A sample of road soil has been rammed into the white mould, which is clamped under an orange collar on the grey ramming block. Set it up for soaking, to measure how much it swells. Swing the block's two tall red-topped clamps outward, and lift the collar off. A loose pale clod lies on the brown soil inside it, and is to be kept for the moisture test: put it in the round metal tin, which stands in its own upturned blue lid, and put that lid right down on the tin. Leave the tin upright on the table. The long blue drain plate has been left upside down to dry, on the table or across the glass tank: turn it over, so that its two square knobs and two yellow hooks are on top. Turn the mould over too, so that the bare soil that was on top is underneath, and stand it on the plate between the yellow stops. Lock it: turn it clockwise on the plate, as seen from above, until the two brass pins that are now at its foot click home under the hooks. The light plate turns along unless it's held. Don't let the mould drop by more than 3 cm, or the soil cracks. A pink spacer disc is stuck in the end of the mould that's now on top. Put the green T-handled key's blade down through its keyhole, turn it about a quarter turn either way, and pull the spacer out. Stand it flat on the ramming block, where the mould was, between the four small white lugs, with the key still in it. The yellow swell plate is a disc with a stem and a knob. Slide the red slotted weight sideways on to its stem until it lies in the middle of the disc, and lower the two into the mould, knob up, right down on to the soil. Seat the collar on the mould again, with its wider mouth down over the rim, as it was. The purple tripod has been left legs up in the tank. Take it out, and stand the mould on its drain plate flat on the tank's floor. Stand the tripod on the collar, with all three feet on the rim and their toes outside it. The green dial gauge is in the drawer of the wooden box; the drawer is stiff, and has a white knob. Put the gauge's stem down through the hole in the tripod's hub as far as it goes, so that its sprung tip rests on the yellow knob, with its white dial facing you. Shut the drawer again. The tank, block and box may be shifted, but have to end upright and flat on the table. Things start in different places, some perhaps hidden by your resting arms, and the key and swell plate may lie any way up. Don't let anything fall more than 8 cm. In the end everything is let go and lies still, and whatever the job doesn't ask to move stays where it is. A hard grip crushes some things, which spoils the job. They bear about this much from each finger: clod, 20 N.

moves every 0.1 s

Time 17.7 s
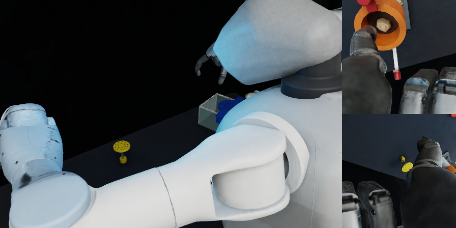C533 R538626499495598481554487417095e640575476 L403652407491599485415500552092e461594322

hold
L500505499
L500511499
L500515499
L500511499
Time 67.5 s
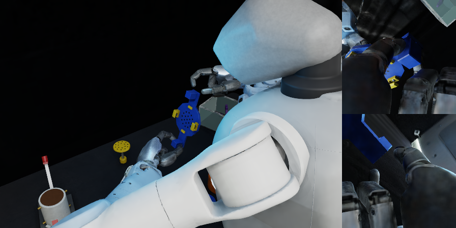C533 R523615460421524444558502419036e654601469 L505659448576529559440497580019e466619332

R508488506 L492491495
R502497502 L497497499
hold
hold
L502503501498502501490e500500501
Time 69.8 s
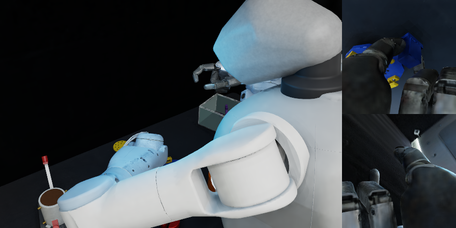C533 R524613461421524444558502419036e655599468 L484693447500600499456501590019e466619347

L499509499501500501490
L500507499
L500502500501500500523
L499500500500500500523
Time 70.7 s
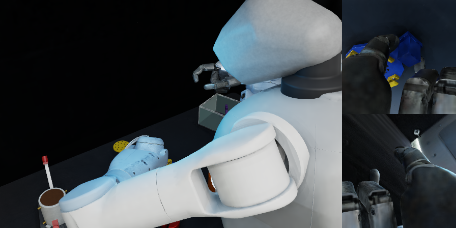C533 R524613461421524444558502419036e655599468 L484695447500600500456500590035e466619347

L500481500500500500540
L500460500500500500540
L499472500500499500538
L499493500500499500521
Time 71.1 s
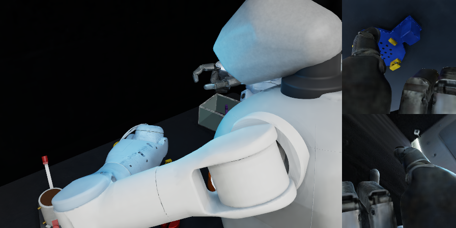C533 R524613461421524444558502419036e655599468 L484685447500600500455500590083e464616345

L500501500500500500510
hold
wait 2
L483500495499497500500e499498493
L440499481498488499500e497494476
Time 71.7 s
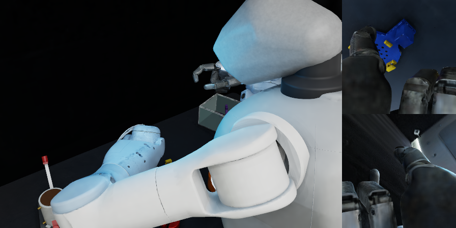C533 R524613461421524444558502419036e655599468 L478685445500600500451501587092e464615342

L391494459498477499500e496487457
L363486434499471499500e498481445
L362475417500471500500e502476444
L387470417500475501500e505476454
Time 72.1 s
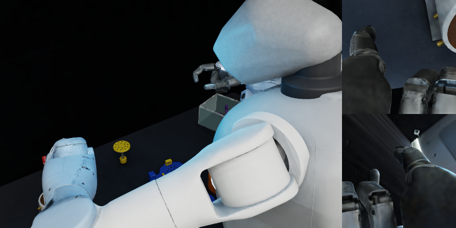C533 R524613461421524444558502419036e655599468 L425677417502600499422502562092e464608323

L431476442500484502500e504483471
L474490476500494501500e502493489
L496498496
hold
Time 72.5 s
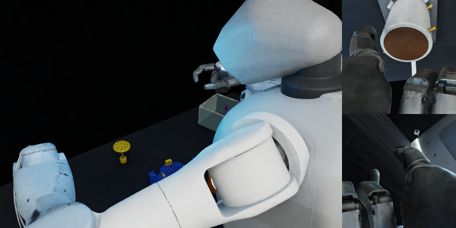C533 R524613461421524444558502419036e655599468 L413673407501600499416501554092e465604317

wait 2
L500506500
L500512500
L501515500
L501515500
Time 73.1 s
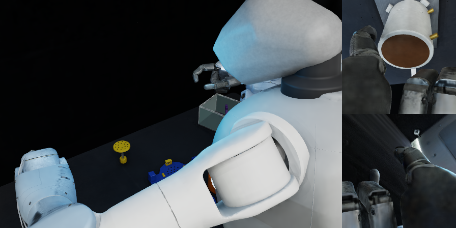C533 R524613461421524444558502419036e655599468 L413677407501600500416501554092e465606318

L500515499
L500513499
L501507500500500500463
L501502500500500500463
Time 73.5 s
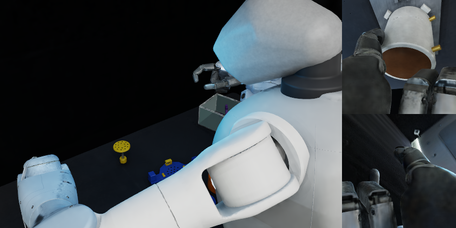C533 R524613461421524444558502419036e655599468 L413681407501600500416501554072e465607318

L500500500500500500487
L499500500500500500489
L499500500500500500489
L500500500500500501489
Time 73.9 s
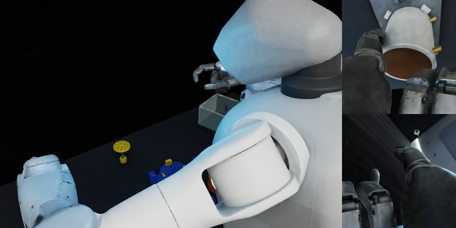C533 R524613461421524444558502419036e655599468 L413681407501600500416501554071e465607318

L502484501500501500490
L504468502
L513465507504502497490
L522471510506504495490
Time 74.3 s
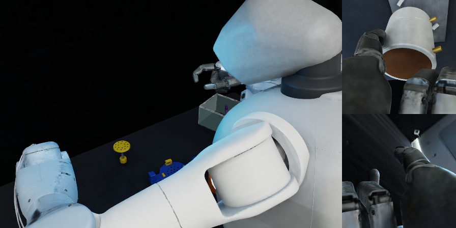C533 R524613461421524444558502419036e655599468 L418670409504600503418502557071e465604315

L514484505503503497490
L503495501
hold
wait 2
L518502514504505496490e500503503
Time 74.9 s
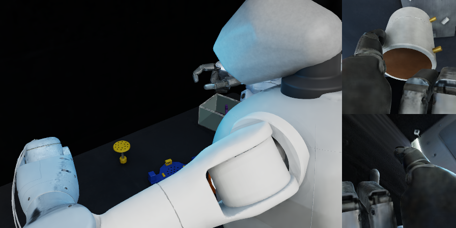C533 R524613461421524444558502419036e655599468 L420668410506600504419502558071e465602314

L566507545514515485490e499510510
L624504570524526473490e499519517
L659488571530531466490e500525522
L596488538518518479490e500515514
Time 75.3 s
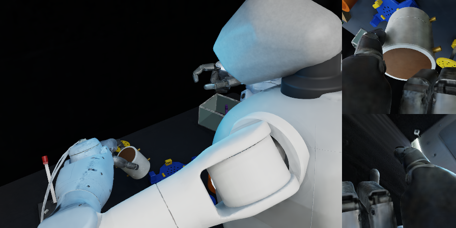C533 R524613461421524444558502419036e655599468 L470667436547584527446503584071e465610321

L588478524516516480490e501514514
L607463523522519474490e503518517
L586468512517515478490e503515514
L530487503506505492490e501505505
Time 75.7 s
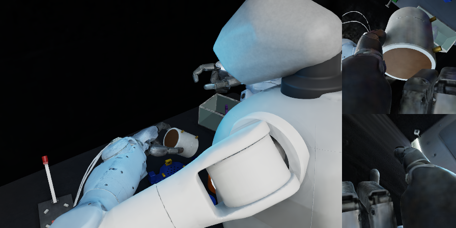C533 R524613461421524444558502419036e655599468 L503655443574560532464495593071e466615326

L505497501
hold
hold
hold
R501487509495499499540
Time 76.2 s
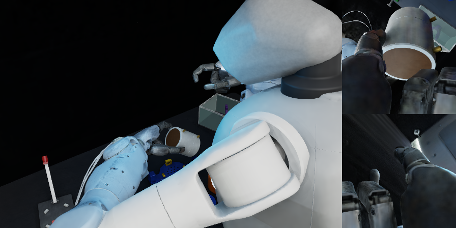C533 R524612461421523443559500419046e655599468 L504655443574559531465495593071e466615326

R501473518490498499540
R501468523489498499539
R501469522489498499521
R502469522489498499510
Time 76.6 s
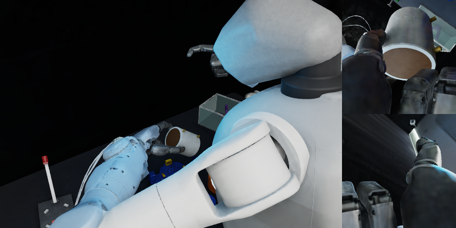C533 R524599470423514437561485422092e656597468 L504655443574559531465495593071e466615326

R502469522488498499500
R501482512493499499500
R500496503
hold
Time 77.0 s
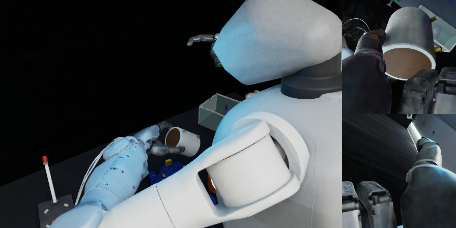C533 R525593475424510435562478424093e655597469 L504655443574559531465495593071e466615326

hold
R498507501499499500500e498503502
R493527502495498500500e492512505
R489553502489497500500e486523507
R487577497484496499500e481534506
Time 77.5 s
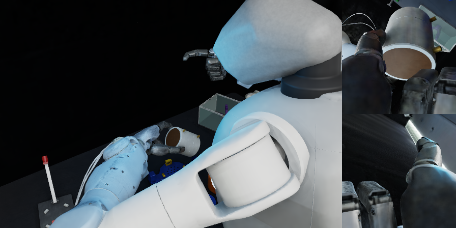C533 R521609476427503432564470429093e651604470 L504655443574559531465495593071e466615326

R490594487482495498500e480543501
R497602475480496498500e483548493
R504600464480497497500e487548485
R509588458482498497500e491544480
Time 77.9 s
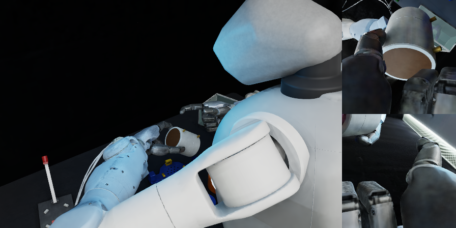C533 R521651464430486430566450444093e644622467 L504655443574559531465495593071e466615326

R510568461486499498500e495534480
R508540474492499499500e497520487
R503514490497499500500e499507495
R501502498
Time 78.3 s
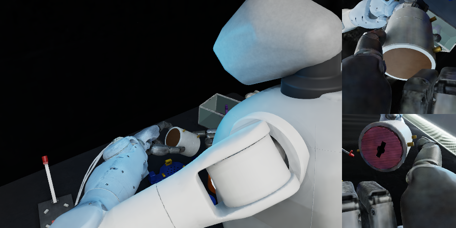C533 R523665455431480431566443450093e643630462 L504655443574559531465495593071e466615326

hold
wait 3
R498497498 L502498502
R496493495499501500500 L505495505
R495492495 L507494506
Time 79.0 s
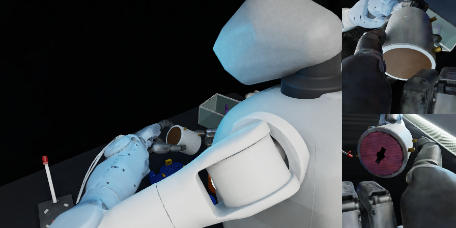C533 R522663454430479431566443451093e643630462 L505654444574559531465495593071e466616327

R495492495 L507494506
R495492495500501501500 L506494506
R495492495 L506494506
R497495496499500501463 L504496504
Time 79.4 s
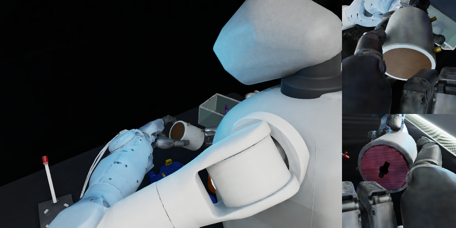C533 R521660452430478432566444450083e643630462 L507651447574559531465495593071e465616329

R499498499499500500463 L501499501
R500500500500500500485
R500500500500500500488
R500500500500500500488
R500500500500500500488
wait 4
L500500500500500500527
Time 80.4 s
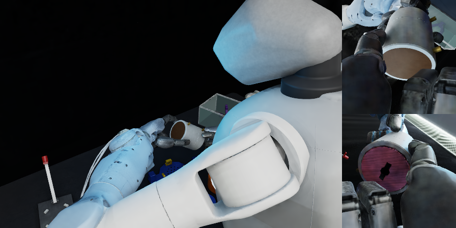C533 R521660452430478432566444450073e643630462 L507651447574559531465495593074e465616329

L500500500500500500527
L500500500500500500517
hold
hold
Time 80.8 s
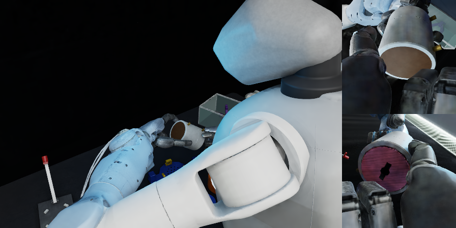C533 R521660452430478432566443450073e643630462 L507651447574559532465495593092e465616329

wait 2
R499487500 L490479495
R499475500 L480459491
R500470501 L475452490
R501471501 L476452490
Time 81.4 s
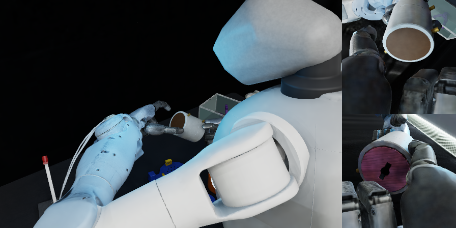C533 R520650451430478432566443451073e645626464 L499635443575559531465495593092e464609324

R501484500 L486472494
R500496500 L496493499
hold
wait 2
R499499499502498501490e498500501
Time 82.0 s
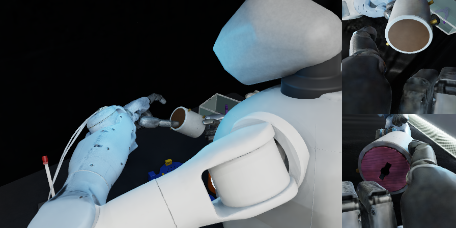C533 R520647452430478432566444450074e646625465 L497630442574559532465495593092e463606323

R496497496507494502490e494500504
R493495491513489504490e488500508
R492495488519484504490e482499511
R492499488523480504490e478497514
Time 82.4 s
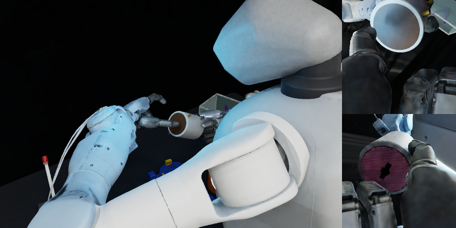C533 R518646448446493416578459453074e640624468 L497630442574559532465495593092e463606323

R492505490527478502490e474494516
R493510495529478499490e472491517
R496514504530479496490e472487517
R498516512529481494490e474484516
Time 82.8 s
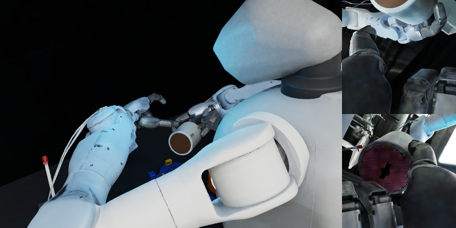C533 R516651446473528408590473465074e630621475 L497630442574559532465495593092e463607323

R498515519527484493490e476483514
R499512522524488493490e480484511
R500508521518492494490e486487508
R500504513510496496490e492492504
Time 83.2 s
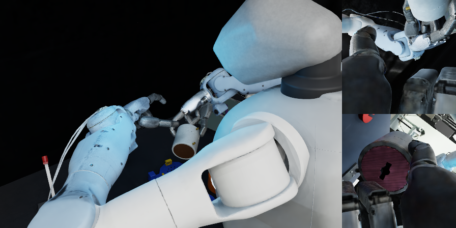C533 R515656455495561421593474473073e621614479 L497630442574559532465495593092e463607323

R500501505503499498490e497497502
hold
hold
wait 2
R499504497503499499490e497499501
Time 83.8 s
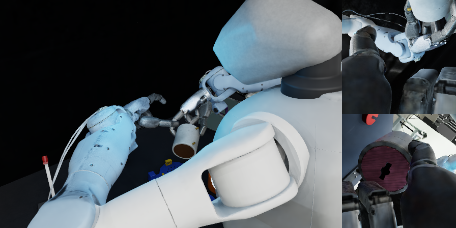C533 R515657456496563423593473473073e620613480 L497630442574559532465495593092e463607323

R497514489510495496490e490497503
R494524482520491493490e480493505
R493531481529488492490e472488506
R493533487537486494490e466482506
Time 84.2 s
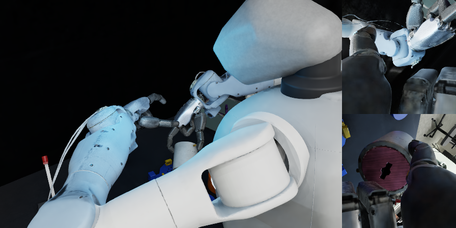C533 R513668450513586450593473477073e611609482 L497630442574559532465495593092e463607323

R492530497543484496490e463477505
R490521507546484500490e462474503
R487509515546484504490e465471500
R485498520543485507490e468470498
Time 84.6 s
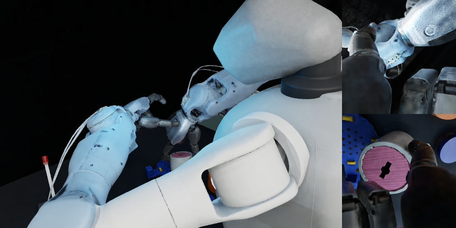C533 R509675452516598510598485484073e597600483 L497630442574559532465495593092e463607323

R485491518536487508490e474473496
R487489514527489507490e481479496
R491491508516493505490e489487497
R496496503506498502490e496495499
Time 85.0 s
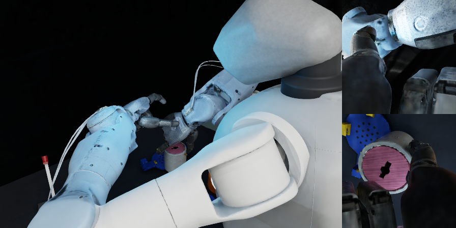C533 R504671458502587550600500496073e589591481 L497630442574559532465495593092e463607323

hold
hold
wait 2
R493499510500499501490e501500500
R481498531500498501490e502502501
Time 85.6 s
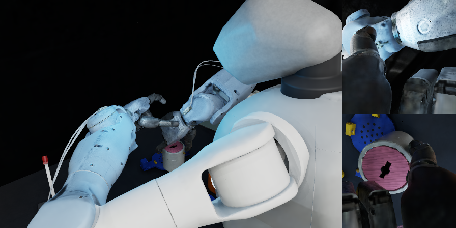C533 R501671461501586551600500498073e589591481 L497630442574559532465495593092e463607323

R476497548501497501490e503504501
R483497541501497500490e503503501
R494499518e501502500
R499500503
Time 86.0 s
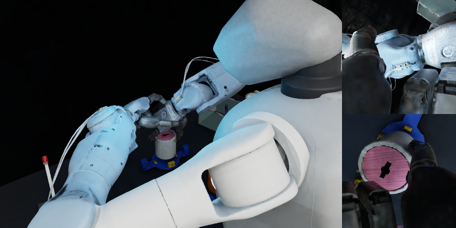C533 R496670474499586551600500501073e590592481 L497630442574559532465495593092e463607323

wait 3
R500502500
R500503500
R500504501
R500504501
